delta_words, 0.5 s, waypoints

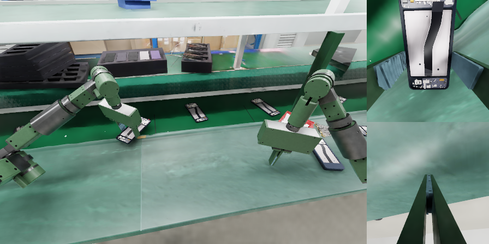R 316 504 371, -7 100 -5, 97 6 -23, 0. L -223 519 530, 8 98 16, 88 0 -48, 71. Base. Camera 565, 0 66 75, 100 -1 0

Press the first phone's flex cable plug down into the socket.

R left 55 up 5 away 17 tipnear 12 cw 27 tipleft 7 L right 145 up 1 near 68 cw 16 close 41 B500500500
